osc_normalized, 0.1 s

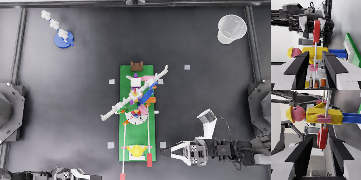R -136 -82 97, 0 100 -2, 10 -2 -99, 23. L -196 109 90, 3 -100 1, -2 -1 -100, 18. Camera -156 -7 800, 29 1 -96, -1 -100 -1

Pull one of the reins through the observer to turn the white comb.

[-0.016, 0.004, -0.009, 0.008, 0.028, 0.004, 0.21, 0.000, 0.000, 0.000, 0.000, 0.000, 0.000, 0.37]
